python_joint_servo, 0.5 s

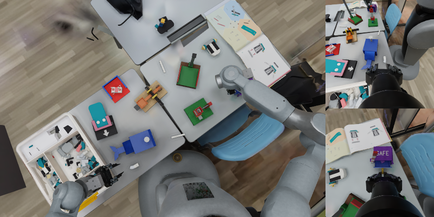R joints 4 46 -53 85 152 35 82, 494 -285 28, 4 -26 -97, -99 -17 0, 10. L joints 149 -35 -82 -129 -15 8 48, 149 295 88, 17 -47 -87, -94 -34 0, 38. Camera 257 85 1165, 14 -2 -99, -10 -100 0
right.servo_j([0.068, 0.807, -0.926, 1.489, 2.648, 0.607, 1.437])
right.gripper.move(0.010)
left.servo_j([2.609, -0.613, -1.431, -2.258, -0.261, 0.135, 0.835])
left.gripper.move(0.038)

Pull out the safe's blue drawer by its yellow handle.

right.servo_j([0.072, 0.842, -0.938, 1.503, 2.633, 0.651, 1.457])
right.gripper.move(0.001)
left.servo_j([2.594, -0.534, -1.304, -2.252, -0.206, 0.131, 0.739])
left.gripper.move(0.039)
